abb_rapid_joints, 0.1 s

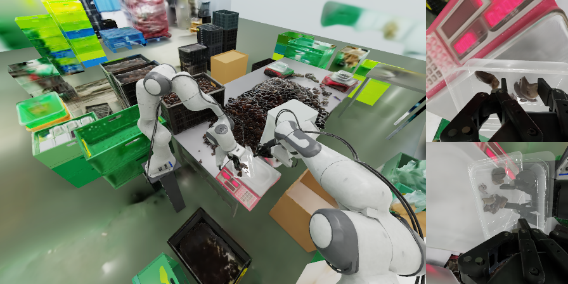R joints 25 27 21 -94 32 118 -12, 408 49 255, -39 47 -79, -50 61 61, 0. L joints 11 9 -55 -145 44 170 -51, 347 101 133, 27 -25 -93, 58 81 -5, 47. Camera -131 -254 994, 40 54 -74, 80 -60 0
T_ROB_R: MoveAbsJ [24.7,26.7,21.1,-94.0,31.6,118.5,-12.5], vmax, fine, tool0;
T_ROB_R: g_MoveTo 0.0;
T_ROB_L: MoveAbsJ [10.9,9.3,-55.4,-145.0,44.2,169.8,-51.1], vmax, fine, tool0;
T_ROB_L: g_MoveTo 46.7;

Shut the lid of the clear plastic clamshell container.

T_ROB_R: MoveAbsJ [24.8,27.1,21.2,-93.6,31.7,118.4,-12.5], vmax, fine, tool0;
T_ROB_R: g_MoveTo 0.4;
T_ROB_L: MoveAbsJ [17.4,-3.1,-66.8,-150.9,10.9,171.6,-25.6], vmax, fine, tool0;
T_ROB_L: g_MoveTo 46.5;
